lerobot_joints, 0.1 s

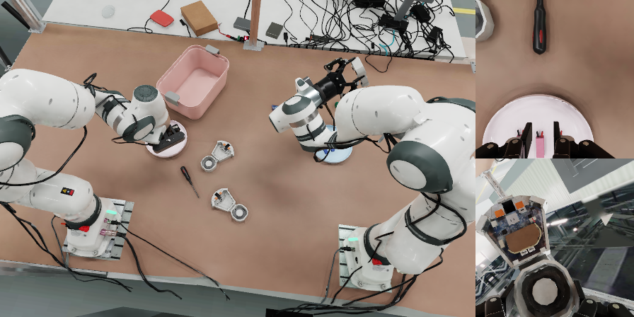R joints 54 15 -7 -128 -91 76 -5, 535 -380 376, 61 -76 22, 57 62 54, 66. L joints -5 -5 -32 -159 -1 155 104, 311 301 90, 3 3 -100, -62 79 1, 28. Camera -184 -28 1122, 41 3 -91, 10 -99 2
{"right_j1.pos": 54.0, "right_j2.pos": 15.2, "right_j3.pos": -7.3, "right_j4.pos": -127.5, "right_j5.pos": -90.9, "right_j6.pos": 76.0, "right_j7.pos": -4.8, "right_grip.pos": 74, "left_j1.pos": -4.7, "left_j2.pos": -5.3, "left_j3.pos": -32.3, "left_j4.pos": -159.3, "left_j5.pos": -0.8, "left_j6.pos": 154.7, "left_j7.pos": 104.4, "left_grip.pos": 31}

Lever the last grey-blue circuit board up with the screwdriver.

{"right_j1.pos": 56.6, "right_j2.pos": 5.2, "right_j3.pos": -1.8, "right_j4.pos": -137.2, "right_j5.pos": -82.0, "right_j6.pos": 88.3, "right_j7.pos": 18.8, "right_grip.pos": 30, "left_j1.pos": -12.6, "left_j2.pos": -2.5, "left_j3.pos": -28.4, "left_j4.pos": -155.1, "left_j5.pos": -29.6, "left_j6.pos": 145.5, "left_j7.pos": 127.4, "left_grip.pos": 34}
